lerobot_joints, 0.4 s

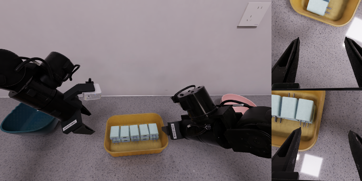R joints 38 105 -59 -1 -15 20, 359 -106 129, 59 19 -78, 23 -97 -7, 69. L joints -18 105 -84 43 -15 48, 352 176 171, 22 -38 -90, -91 -40 -5, 70. Camera 120 31 489, 77 -1 -64, -1 -100 0
{"right_j1.pos": 38.0, "right_j2.pos": 104.6, "right_j3.pos": -58.5, "right_j4.pos": -1.5, "right_j5.pos": -15.4, "right_j6.pos": 19.7, "right_grip.pos": 73, "left_j1.pos": -18.0, "left_j2.pos": 105.0, "left_j3.pos": -84.4, "left_j4.pos": 42.9, "left_j5.pos": -14.7, "left_j6.pos": 47.5, "left_grip.pos": 73}

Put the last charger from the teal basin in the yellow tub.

{"right_j1.pos": 33.2, "right_j2.pos": 95.4, "right_j3.pos": -60.3, "right_j4.pos": 10.1, "right_j5.pos": -7.9, "right_j6.pos": 8.4, "right_grip.pos": 73, "left_j1.pos": -13.4, "left_j2.pos": 96.8, "left_j3.pos": -73.6, "left_j4.pos": 36.0, "left_j5.pos": -17.9, "left_j6.pos": 42.9, "left_grip.pos": 74}
